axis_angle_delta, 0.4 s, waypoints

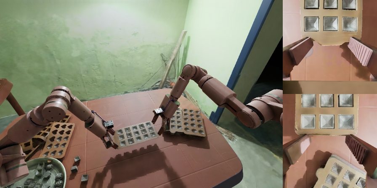R 513 -70 70, -14 37 -92, 94 33 -1, 69. L 445 127 69, 13 -40 -91, -95 -31 1, 70. Base. Camera 53 1 618, 81 0 -58, 0 -100 0

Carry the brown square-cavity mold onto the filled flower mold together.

right position: 0.0 0.0 0.0; rotation: -0.03 0.13 0.99 0.1; gripper: 6.9
left rotation: 0.96 -0.11 -0.25 0.1; gripper: 6.9
base: 0.8 -0.6 -2.2
